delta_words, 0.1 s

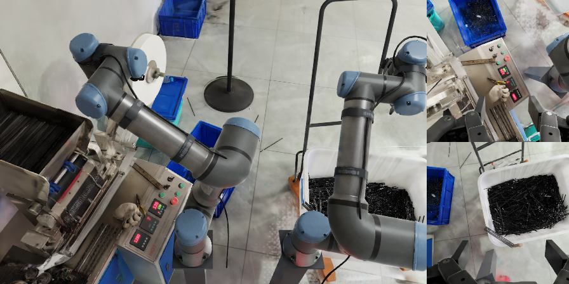R 567 860 838, 9 96 26, 94 0 -34, 88. L -293 836 790, 14 98 14, 69 1 -73, 54. Camera 2062, 0 78 63, 100 0 0

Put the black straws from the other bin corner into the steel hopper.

R right 0 tipaway 0 L right 69 down 29 away 12 cw 9 tipleft 1 open 1
